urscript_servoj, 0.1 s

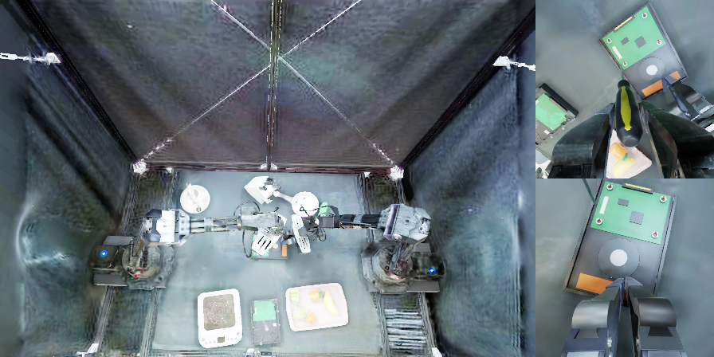R joints -22 10 39 58 22 93, 88 -65 33, -12 53 -84, 97 23 0, 0. L joints 8 26 -21 -2 89 -141, 44 1 166, -3 7 -100, 84 -54 -6, 21. Camera -234 23 1242, 45 -1 -89, 1 -100 2
servoj([-0.3919, 0.1830, 0.6761, 1.0204, 0.3792, 1.6161]) # right
rq_move(255) # right
servoj([0.1373, 0.4491, -0.3648, -0.0298, 1.5493, -2.4664]) # left
rq_move(173) # left

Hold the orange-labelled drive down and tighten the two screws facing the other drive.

servoj([-0.3954, 0.1971, 0.6829, 1.0070, 0.3829, 1.6223]) # right
servoj([0.1347, 0.3916, -0.2737, 0.0146, 1.4603, -2.5339]) # left
rq_move(254) # left
